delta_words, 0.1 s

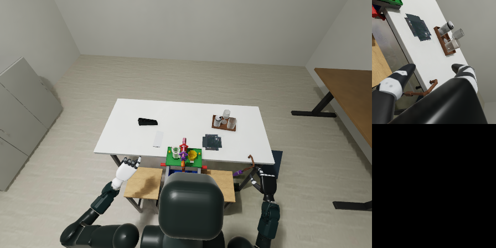R 421 929 394, -31 38 87, 48 -73 49, 52, tips 10 62 189, 26 129 188, 7 87 132, -14 98 127, -34 112 121. L -253 887 449, 46 13 88, 46 -88 -11, 49, tips 9 93 188, -1 145 196, 15 94 146, 37 102 140, 57 114 132. Camera 1134, 2 78 62, 100 -2 0

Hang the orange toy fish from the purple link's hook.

R down 3 tipnear 1 open 3t500501500i500499500 L left 25 up 6 near 5 tipnear 2 ccw 4 tipright 9 open 5t500501500
